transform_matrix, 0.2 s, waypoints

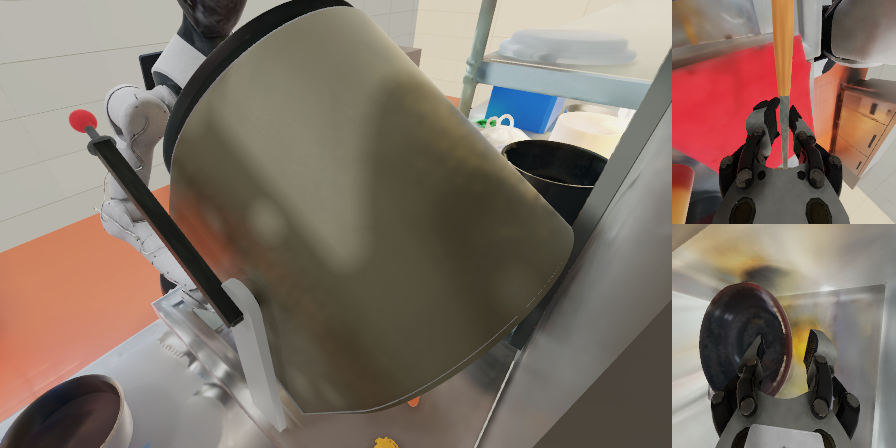R 450 -249 48, 67 34 -66, 8 -92 -39, 57. L 333 107 248, -49 -16 -86, -87 16 47, 11. Camera 919 -544 846, -52 60 -60, 76 65 0
right matrix: 0.740 0.076 0.668 0.450 -0.211 -0.917 0.338 -0.249 0.639 -0.391 -0.662 0.048; gripper: 0.057
left matrix: -0.058 -0.870 -0.489 0.333 -0.975 0.155 -0.160 0.107 0.215 0.468 -0.857 0.248; gripper: 0.011

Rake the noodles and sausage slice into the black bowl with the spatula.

right matrix: 0.738 0.084 0.670 0.442 -0.206 -0.917 0.341 -0.255 0.643 -0.389 -0.659 0.068; gripper: 0.058
left matrix: -0.058 -0.872 -0.487 0.334 -0.975 0.154 -0.160 0.107 0.214 0.466 -0.859 0.248; gripper: 0.000
